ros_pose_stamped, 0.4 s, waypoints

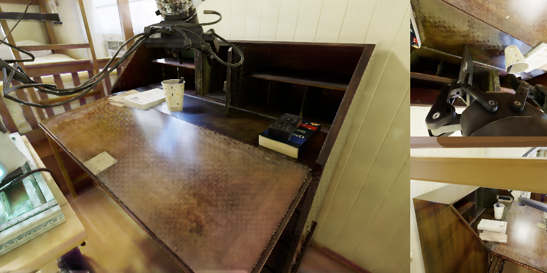R 518 -209 200, 58 26 -78, -42 91 -1, 88. Camera 68 -662 287, 64 60 -47, 68 -73 -1
pose: {position: {x: 0.5180, y: -0.2089, z: 0.1996}, orientation: {x: -0.204, y: 0.920, z: 0.068, w: 0.328}}
gripper: {position: 0.0884}

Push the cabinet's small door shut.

pose: {position: {x: 0.6506, y: -0.3347, z: 0.2094}, orientation: {x: -0.176, y: 0.949, z: 0.046, w: 0.258}}
gripper: {position: 0.0881}
